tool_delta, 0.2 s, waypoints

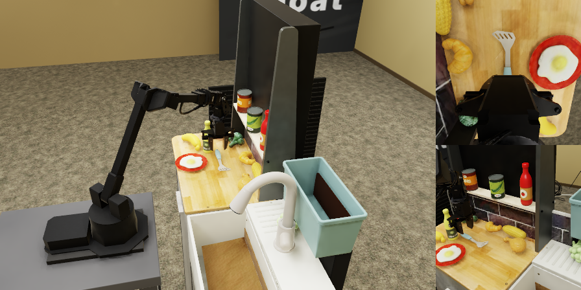R -3 615 994, 0 100 0, -99 0 -17, 35. Camera 661, 0 53 85, 100 1 0

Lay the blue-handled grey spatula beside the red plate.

R499502522500499501499
